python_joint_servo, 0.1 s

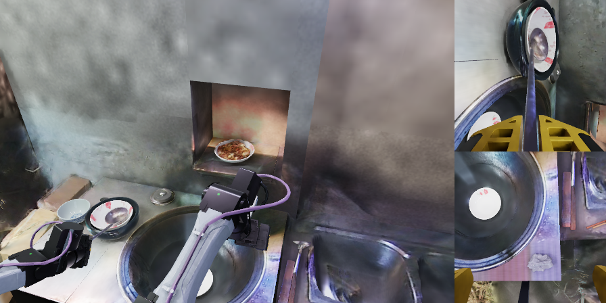R joints -13 76 98 -83 -6 -11, 273 -276 325, 48 -1 -88, -1 -100 0, 93. L joints -19 45 26 -18 -29 -100, 272 221 167, 82 23 -52, 54 -2 84, 8. Camera -302 -391 943, 83 22 -52, 26 -97 0
right.servo_j([-0.229, 1.331, 1.707, -1.452, -0.101, -0.186])
right.gripper.move(0.093)
left.servo_j([-0.329, 0.777, 0.455, -0.313, -0.505, -1.750])
left.gripper.move(0.008)

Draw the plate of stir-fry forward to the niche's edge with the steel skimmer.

left.servo_j([-0.331, 0.782, 0.648, -0.506, -0.514, -1.755])
left.gripper.move(0.000)
